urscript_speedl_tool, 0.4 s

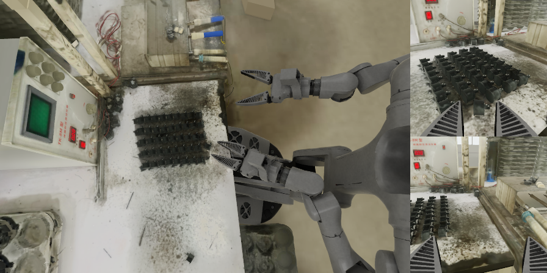R 137 770 384, -91 36 18, 18 -2 98, 119. L 50 831 155, -82 40 40, 44 0 90, 46. Camera 885, 0 97 24, 100 0 0

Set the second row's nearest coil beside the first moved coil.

speedl(in_tool([0.000, 0.000, 0.000, 0.00, 0.00, 0.00]), a=5) # right
rq_move(2) # right
speedl(in_tool([-0.023, -0.001, 0.060, 0.00, 0.00, 0.00]), a=5) # left
rq_move(154) # left
